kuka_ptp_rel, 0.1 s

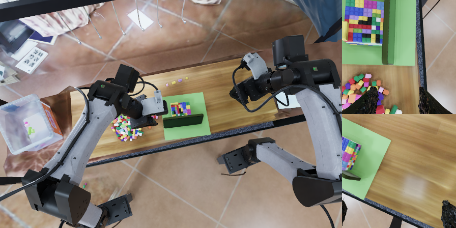R joints -14 64 67 -76 -16 -22, 222 -315 208, 35 20 -91, 19 -97 -14, 94. L joints -39 110 95 -69 31 60, 247 3 148, -25 -45 -85, -96 22 16, 41. Camera 64 8 811, 26 -10 -96, -36 -93 0

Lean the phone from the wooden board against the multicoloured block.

R: GRIP(94.0)
L: PTP_REL {A1 -0.01, A2 0.04, A3 0.10, A4 0.01, A5 -0.06, A6 -0.25}
L: GRIP(41.6)
